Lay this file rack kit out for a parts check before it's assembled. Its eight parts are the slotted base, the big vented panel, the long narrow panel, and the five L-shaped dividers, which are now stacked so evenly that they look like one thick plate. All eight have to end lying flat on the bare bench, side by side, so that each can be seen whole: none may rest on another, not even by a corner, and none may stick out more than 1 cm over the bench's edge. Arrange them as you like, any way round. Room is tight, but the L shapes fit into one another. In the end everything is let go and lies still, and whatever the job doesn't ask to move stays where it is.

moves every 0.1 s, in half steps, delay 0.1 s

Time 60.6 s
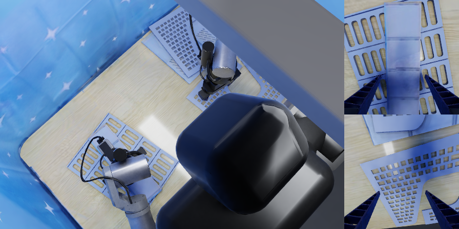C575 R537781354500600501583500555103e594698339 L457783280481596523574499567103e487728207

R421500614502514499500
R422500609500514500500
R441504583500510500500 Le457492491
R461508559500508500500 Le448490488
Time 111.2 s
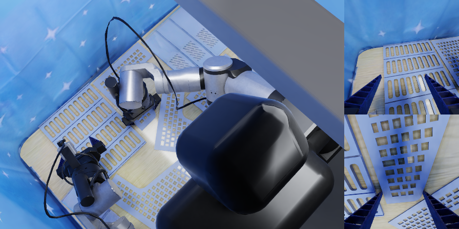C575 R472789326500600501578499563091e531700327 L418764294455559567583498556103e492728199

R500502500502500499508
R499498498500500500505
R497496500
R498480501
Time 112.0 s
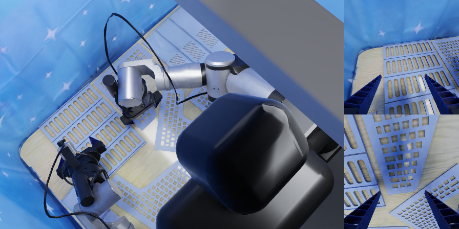C575 R473777326501600501578498562099e532696331 L418764294455559567583498556103e492728199

R494404499e498454536
R498414504
R494424499
R494452499
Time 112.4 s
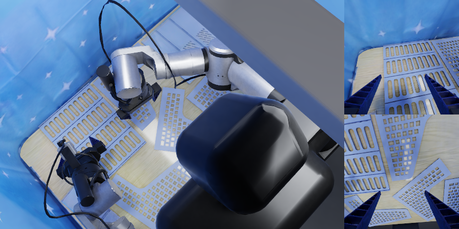C575 R473761326501600501578498562099e533690336 L418764294455559567583498556103e492728199

R496476501
R500492500e499478513
R498494501e499480513
R501498504
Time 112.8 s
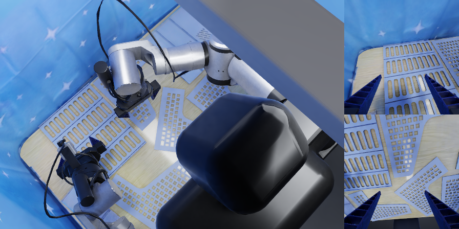C575 R472756326500600501578499562099e532686338 L418764294455559567583498556103e492728199

hold
hold
hold
hold
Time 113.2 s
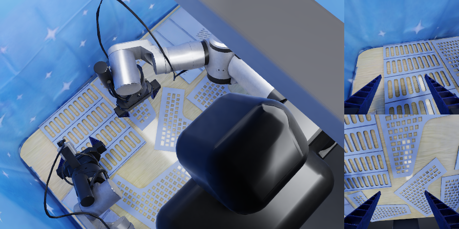C575 R472756326500600501578499562099e532685338 L418764294455559567583498556103e492728199

hold
hold
hold
hold
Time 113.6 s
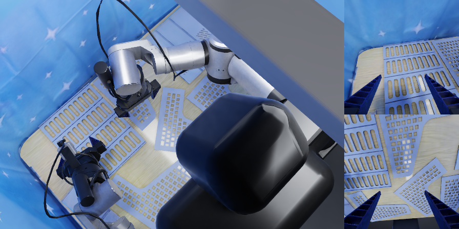C575 R472756326500600501578499562099e532685338 L418764294455559567583498556103e492728199

hold
hold
hold
hold
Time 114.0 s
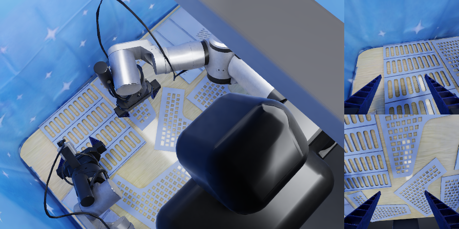C575 R472756326500600501578499562099e532685338 L418764294455559567583498556103e492728199

done
